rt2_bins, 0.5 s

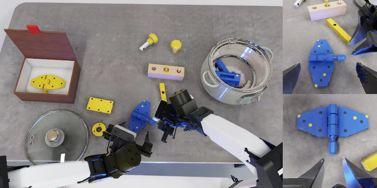R 267 -72 50, 19 46 -87, 92 -38 0, 26. L 220 18 104, 78 -33 -54, -41 -91 -2, 81. Camera 2 1 882, 41 0 -91, 1 -100 1

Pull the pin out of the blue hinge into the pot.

0 128 128 128 128 128 128 178 129 135 93 127 128 128 20
